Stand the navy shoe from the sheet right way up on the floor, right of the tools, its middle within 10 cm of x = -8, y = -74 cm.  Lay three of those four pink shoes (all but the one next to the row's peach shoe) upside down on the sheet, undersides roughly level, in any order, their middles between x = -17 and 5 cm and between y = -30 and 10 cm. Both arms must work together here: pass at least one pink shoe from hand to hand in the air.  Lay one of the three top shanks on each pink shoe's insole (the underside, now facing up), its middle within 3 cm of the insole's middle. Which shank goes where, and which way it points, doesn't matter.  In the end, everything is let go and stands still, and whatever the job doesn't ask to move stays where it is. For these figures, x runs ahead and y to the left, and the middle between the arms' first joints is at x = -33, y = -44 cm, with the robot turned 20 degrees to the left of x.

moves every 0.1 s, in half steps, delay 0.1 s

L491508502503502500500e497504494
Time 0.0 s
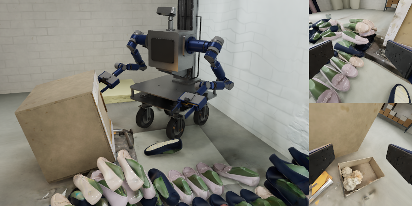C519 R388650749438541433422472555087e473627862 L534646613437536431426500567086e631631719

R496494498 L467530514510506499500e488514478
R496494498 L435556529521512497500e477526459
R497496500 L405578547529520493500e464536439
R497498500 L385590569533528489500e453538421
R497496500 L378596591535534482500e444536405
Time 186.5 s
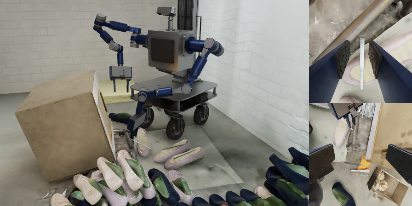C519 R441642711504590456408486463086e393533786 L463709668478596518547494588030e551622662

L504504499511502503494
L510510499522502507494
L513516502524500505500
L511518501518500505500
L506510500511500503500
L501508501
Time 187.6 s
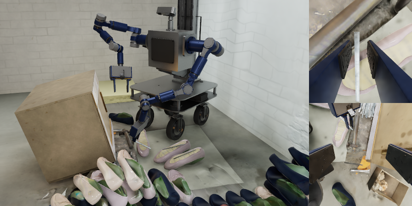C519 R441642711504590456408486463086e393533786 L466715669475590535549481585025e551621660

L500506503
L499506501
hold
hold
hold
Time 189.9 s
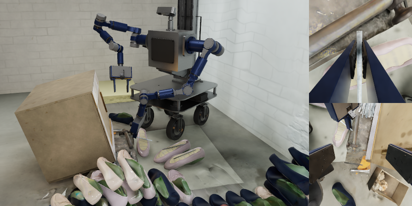C519 R441642711504590456408486463086e393533786 L465711673478594527530480593008e552623664

L499508514497488494493
L499508511497490494493
L500506508499492496493
L500504508499494496493
L500506506
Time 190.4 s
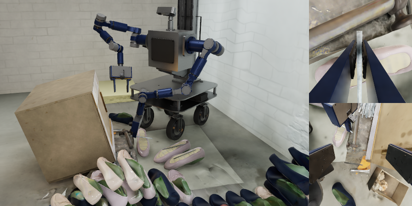C519 R441642711504590456408486463086e393533786 L465712676480595523520481596008e551624667

L499508501
L500510500
L500504500
hold
hold
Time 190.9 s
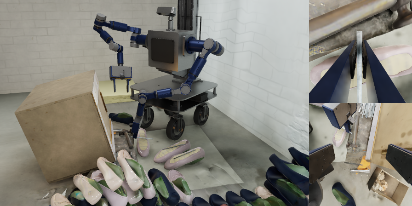C519 R441642711504590456408486463086e393533786 L465714677481595523518480596008e550624668

hold
L500504500
L501506499
L501506501
L501506501
hold
L500502500
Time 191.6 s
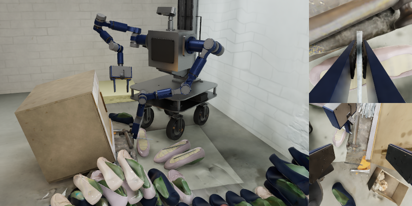C519 R441642711504590456408486463086e393533786 L465715677481595523518480596008e550623668

hold
hold
hold
hold
L500500500500500500516
L500500500500500500516
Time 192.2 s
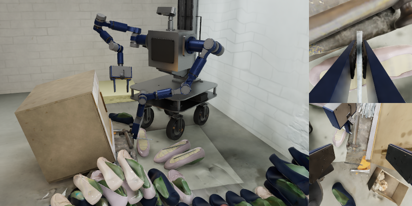C519 R441642711504590456408486463086e393533786 L466715677481595523518480596012e550623668

L500500500500500500507
hold
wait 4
L500492497
L500482494
L500462492
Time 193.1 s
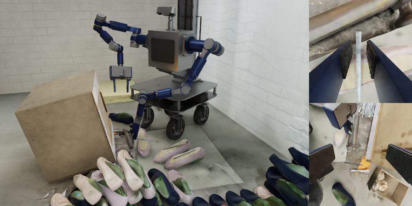C519 R441642711504590456408486463086e393533786 L465713677481595523519480596022e550624667

L502448487
L508426488
L514412485
L521406476
L526402469
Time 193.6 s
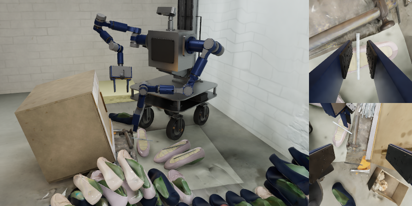C519 R441642711504590456408486463086e393533786 L467696674481595523519480596022e553624663

L524412470
L520422474
L509458486
L502490496
hold
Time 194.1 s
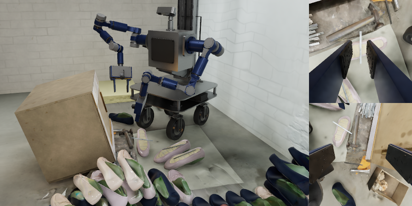C519 R441642711504590456408486463086e393533786 L471677668480595523519481596022e555622657

hold
hold
hold
hold
hold
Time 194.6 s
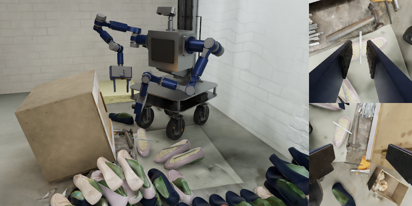C519 R441642711504590456408486463086e393533786 L471677668480595523519481596022e555622657

hold
hold
hold
hold
hold
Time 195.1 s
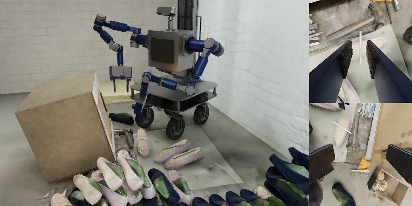C519 R441642711504590456408486463086e393533786 L471677668480595523519481596022e555622657

hold
hold
hold
hold
hold
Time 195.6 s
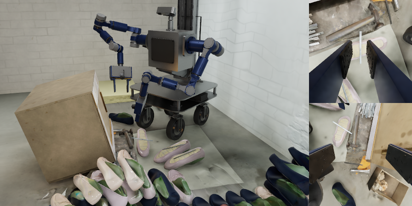C519 R441642711504590456408486463086e393533786 L471677668480595523519481596022e555622657

done
